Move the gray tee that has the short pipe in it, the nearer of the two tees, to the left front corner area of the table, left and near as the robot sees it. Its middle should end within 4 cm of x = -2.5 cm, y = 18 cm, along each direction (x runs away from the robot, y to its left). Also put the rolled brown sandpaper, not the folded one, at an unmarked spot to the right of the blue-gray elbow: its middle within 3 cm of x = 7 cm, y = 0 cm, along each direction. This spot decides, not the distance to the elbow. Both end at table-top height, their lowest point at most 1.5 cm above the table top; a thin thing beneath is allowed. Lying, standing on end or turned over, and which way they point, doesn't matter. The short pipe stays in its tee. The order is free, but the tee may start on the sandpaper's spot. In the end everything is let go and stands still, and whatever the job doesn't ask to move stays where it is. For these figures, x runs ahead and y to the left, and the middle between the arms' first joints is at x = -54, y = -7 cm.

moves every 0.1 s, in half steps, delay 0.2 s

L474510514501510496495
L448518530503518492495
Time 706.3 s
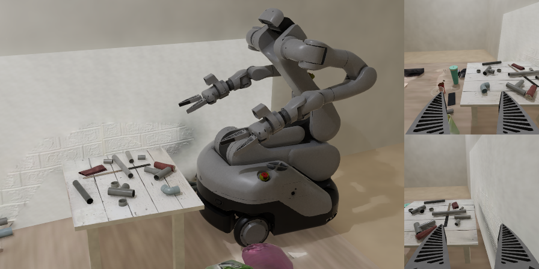C520 R473656774412537469467501594119e632604811 L521659651416542465462501592119e671604706

L415520545505528491488
L398524552503534491492
L386522556502538490487
L381528558502540488491
L379528558500540487486
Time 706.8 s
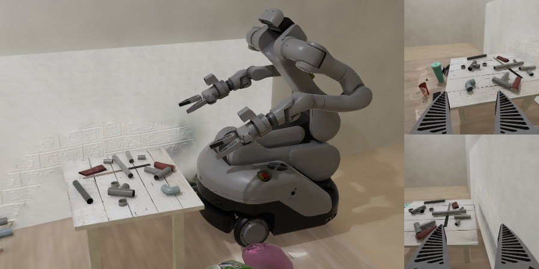C520 R473656774412537469467501594119e632604811 L506666661415551484482500598103e661620692

L377528555498540489491
L379528551496540488487
L380530548496538488492
L382530544495536490487
L382532542493534489492
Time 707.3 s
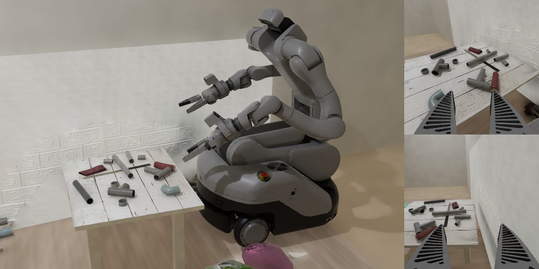C520 R473656774412537469467501594119e632604811 L476679680424563517521498598077e621640659

L391530535493530491490
L399524527494526493495
L420520520497518497495
L436518511496510499500e428474482
L464508504e463484491
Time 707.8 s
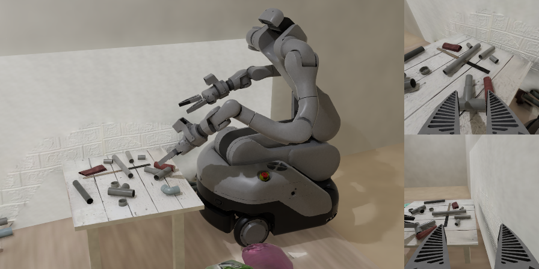C520 R473656774412537469467501594119e632604811 L455689692436570533544498590062e590637644

L482494496
L495494496
L497498497
L496498499
L496498499
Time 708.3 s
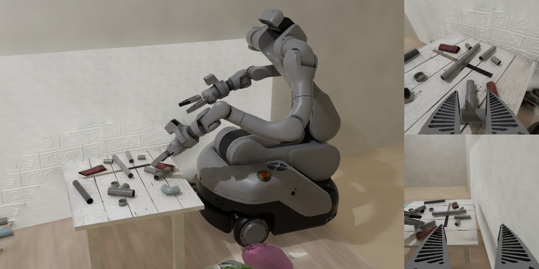C520 R473656774412537469467501594119e632604811 L449691693438571534547499588061e582634643

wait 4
L493518502
L488536504
L487544506
L486542503502498501500
L489534502
L494530504
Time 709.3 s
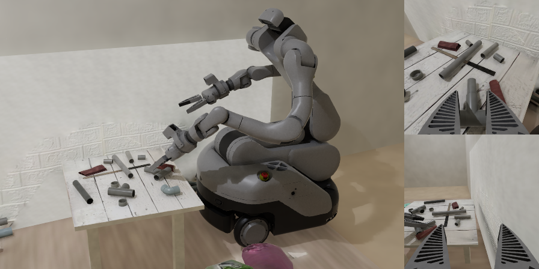C520 R473656774412537469467501594119e632604811 L446698693437570533546499589061e581635644

L498518506500500500460
L501508503500500500460
L503504503500500500480
L504506501500500500494
L504506501501500498494
